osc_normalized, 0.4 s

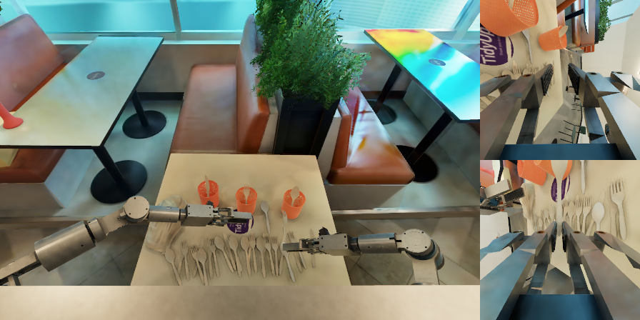R 339 -164 152, 23 69 -69, 3 -72 -70, 9. L 430 -20 185, 17 -89 -42, -5 -43 90, 29. Base. Camera 51 0 917, 66 0 -75, 0 -100 0

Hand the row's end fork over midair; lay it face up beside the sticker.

[0.076, 0.332, 0.270, 0.637, -0.075, -0.160, 1.00, -0.182, 0.217, 0.371, -0.542, 0.097, -0.145, 0.36, 0.000, 0.000, 0.000]
